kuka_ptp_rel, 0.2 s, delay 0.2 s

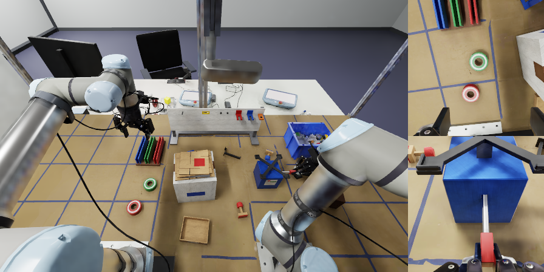R joints 41 -69 109 -93 -63 -149, 446 -498 83, -3 71 -71, 100 3 0, 15. L joints -88 -83 -91 -101 93 11, 424 269 384, -7 5 -100, -14 -99 -4, 87. Camera -70 -12 926, 68 1 -73, 0 -100 0

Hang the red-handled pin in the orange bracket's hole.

R: PTP_REL {A1 -1.02, A2 0.55, A3 -2.47, A4 2.29, A5 -0.63, A6 -0.89}
R: GRIP(0.1)
